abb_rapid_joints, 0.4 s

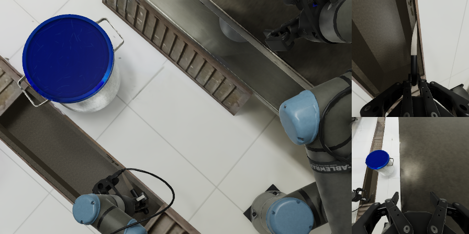R joints -109 -74 -78 -92 98 -18, 377 -433 568, 48 -2 -88, -1 -100 2, 87. L joints -77 -89 -137 -65 80 23, 306 86 36, -27 -27 -92, -9 -95 31, 19. Camera 282 -38 1436, 11 -11 -99, -69 -73 0
T_ROB_R: MoveAbsJ [-109.5,-73.7,-78.5,-92.0,98.5,-17.8], vmax, fine, tool0;
T_ROB_R: g_MoveTo 87.3;
T_ROB_L: MoveAbsJ [-76.5,-89.1,-136.5,-64.9,79.6,23.1], vmax, fine, tool0;
T_ROB_L: g_MoveTo 18.5;

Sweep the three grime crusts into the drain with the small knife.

T_ROB_L: MoveAbsJ [-77.2,-91.3,-136.3,-63.7,79.8,22.8], vmax, fine, tool0;
T_ROB_L: g_MoveTo 0.2;
